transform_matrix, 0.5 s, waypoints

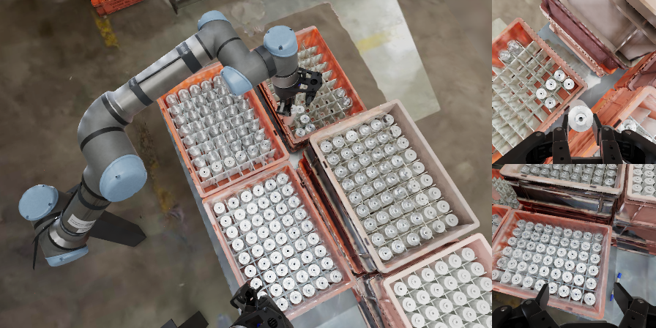R 375 -362 420, 52 2 -85, 0 -100 -2, 88. L 787 24 291, 10 -16 -98, -85 -52 0, 35. Camera 370 -273 1265, 19 24 -95, 78 -63 0
right matrix: 0.854 0.005 0.520 0.375 -0.007 -1.000 0.021 -0.362 0.520 -0.022 -0.854 0.420; gripper: 0.088
left matrix: 0.509 -0.855 0.101 0.787 -0.839 -0.519 -0.165 0.024 0.193 -0.001 -0.981 0.291; gripper: 0.035

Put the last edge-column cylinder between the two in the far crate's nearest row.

left matrix: 0.703 -0.696 0.148 0.844 -0.681 -0.718 -0.145 0.032 0.208 0.001 -0.978 0.200; gripper: 0.001
